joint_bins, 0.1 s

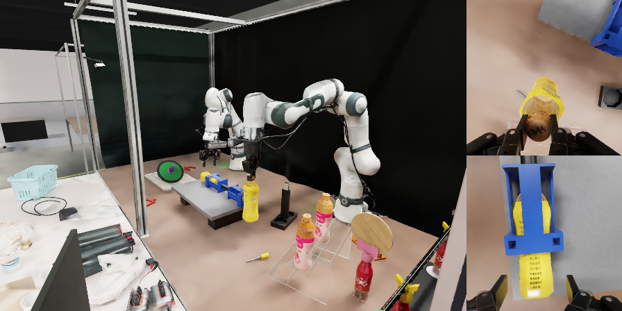R joints -15 28 62 -104 -34 116 -30, 499 -144 233, 8 -6 -99, 100 -3 9, 71. L joints -14 9 2 -96 -1 106 53, 605 402 348, 1 -1 -100, -90 -43 0, 30. Camera 1284 1222 755, -56 -78 -28, -82 58 0

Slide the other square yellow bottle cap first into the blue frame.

125 126 128 129 129 128 129 192 126 130 126 132 129 126 126 0
